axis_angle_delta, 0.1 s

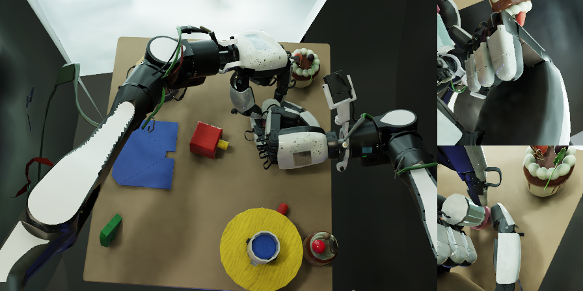R 519 -93 21, 40 37 -84, 52 -85 -12, 39, tips 43 105 67, 46 41 73, 22 75 5, 35 74 -9, 46 75 -28. L 524 -87 53, -69 -55 -47, 62 -78 1, 30, tips 39 -101 72, 39 -45 74, 22 -73 14, 36 -74 -2, 50 -73 -16. Camera 174 10 870, 31 -1 -95, 5 -100 3

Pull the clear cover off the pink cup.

right position: -0.6 0.2 -0.9; rotation: -0.73 0.57 0.38 1.6; gripper: 0.0; thumb: 0.0 0.0 0.0; index: 0.0 0.0 0.0
left position: 0.1 0.8 -1.7; rotation: 0.96 -0.04 0.28 2.5; gripper: 0.0; index: 0.0 0.0 0.0
